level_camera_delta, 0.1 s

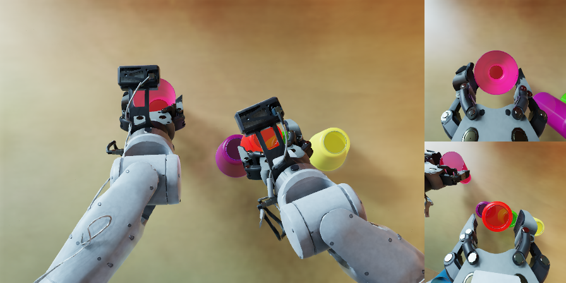R 89 1022 218, -26 75 61, 92 -1 39, 84. L -106 1109 310, -3 71 71, 100 0 5, 81. Camera 1174, 0 98 21, 100 0 0

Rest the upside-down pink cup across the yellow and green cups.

R500500500500500500501 L501489500501500495459
